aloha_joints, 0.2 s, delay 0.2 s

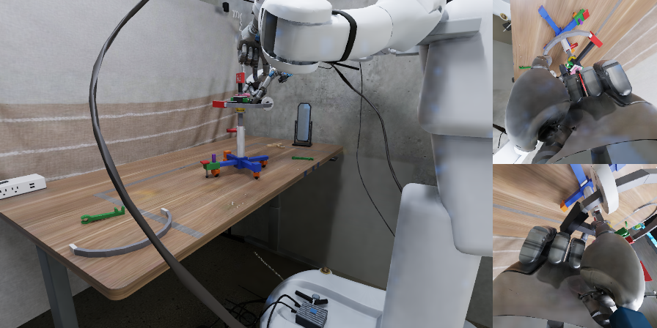R joints 36 -65 -93 -131 36 -45 6, 548 -40 277, -7 41 -91, -99 6 10, 11, tips -45 -152 230, -43 -168 230, -20 -142 134, 1 -143 131, 21 -149 123. L joints 13 66 23 -143 8 21 -61, 443 83 361, 5 0 -100, 93 -37 5, 22, tips -64 149 218, -63 180 218, -32 149 122, -11 151 120, 9 157 112. Camera -16 916 329, 50 -82 -27, -85 -52 0
[0.223, 1.158, 0.404, -2.503, 0.141, 0.364, -1.066, 0.23, -0.064, 0.149, 0.218, -0.063, 0.180, 0.218, -0.032, 0.149, 0.122, -0.011, 0.151, 0.120, 0.009, 0.157, 0.112, 0.635, -1.129, -1.624, -2.292, 0.636, -0.786, 0.099, 0.11, -0.045, -0.152, 0.230, -0.043, -0.168, 0.230, -0.020, -0.142, 0.134, 0.001, -0.143, 0.131, 0.021, -0.149, 0.123]

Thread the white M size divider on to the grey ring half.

[0.739, 1.418, -0.124, -2.428, 0.060, 0.158, -0.972, 0.25, -0.064, 0.150, 0.218, -0.063, 0.180, 0.218, -0.032, 0.149, 0.122, -0.011, 0.151, 0.120, 0.009, 0.157, 0.112, 0.631, -1.064, -1.675, -1.865, 0.425, -0.154, 0.450, 0.00, -0.045, -0.152, 0.230, -0.043, -0.168, 0.230, -0.020, -0.142, 0.134, 0.001, -0.143, 0.131, 0.021, -0.149, 0.123]
